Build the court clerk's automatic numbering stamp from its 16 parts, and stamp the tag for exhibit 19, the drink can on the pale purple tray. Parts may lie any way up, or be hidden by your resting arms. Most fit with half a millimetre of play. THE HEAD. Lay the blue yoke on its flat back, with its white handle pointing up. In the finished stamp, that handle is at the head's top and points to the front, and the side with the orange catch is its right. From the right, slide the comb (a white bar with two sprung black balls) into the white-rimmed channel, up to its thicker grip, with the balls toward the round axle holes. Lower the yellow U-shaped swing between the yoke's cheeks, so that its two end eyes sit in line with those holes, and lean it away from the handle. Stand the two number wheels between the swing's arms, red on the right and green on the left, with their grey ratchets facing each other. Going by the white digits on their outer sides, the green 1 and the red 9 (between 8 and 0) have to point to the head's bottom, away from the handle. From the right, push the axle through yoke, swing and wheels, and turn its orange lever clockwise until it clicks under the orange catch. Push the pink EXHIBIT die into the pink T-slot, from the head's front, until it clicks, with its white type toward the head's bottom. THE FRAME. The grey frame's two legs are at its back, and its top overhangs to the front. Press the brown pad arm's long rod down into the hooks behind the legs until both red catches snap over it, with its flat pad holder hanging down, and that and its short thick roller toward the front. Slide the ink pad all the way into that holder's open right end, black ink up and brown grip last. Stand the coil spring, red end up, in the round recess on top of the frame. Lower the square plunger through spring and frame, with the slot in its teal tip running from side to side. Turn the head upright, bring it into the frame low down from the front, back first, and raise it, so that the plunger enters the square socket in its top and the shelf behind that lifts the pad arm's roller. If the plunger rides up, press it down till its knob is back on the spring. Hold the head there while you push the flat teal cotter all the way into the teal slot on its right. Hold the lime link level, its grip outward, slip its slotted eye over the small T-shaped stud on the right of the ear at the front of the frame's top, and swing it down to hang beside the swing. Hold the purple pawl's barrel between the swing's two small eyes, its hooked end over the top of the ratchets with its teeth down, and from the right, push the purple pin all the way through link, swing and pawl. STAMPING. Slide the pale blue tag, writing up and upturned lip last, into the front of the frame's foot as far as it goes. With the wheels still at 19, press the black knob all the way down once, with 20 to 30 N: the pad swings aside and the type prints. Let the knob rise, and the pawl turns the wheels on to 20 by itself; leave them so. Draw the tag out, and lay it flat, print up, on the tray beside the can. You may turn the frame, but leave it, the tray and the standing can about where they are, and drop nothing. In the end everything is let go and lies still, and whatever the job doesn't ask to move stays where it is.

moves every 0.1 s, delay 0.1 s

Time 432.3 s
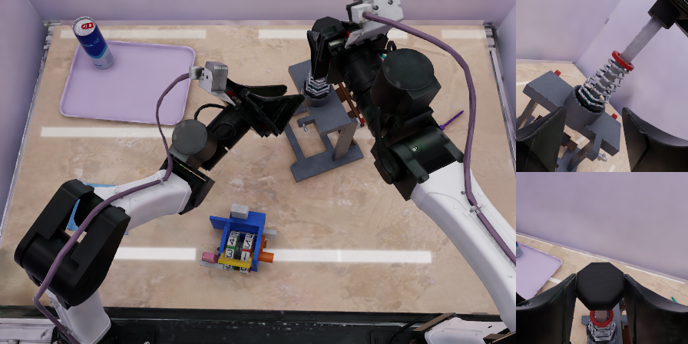C568 R523635365463499593593499537046 L512668358568477569546439435057

hold
hold
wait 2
R499501500501500500508
R499503500502500500500
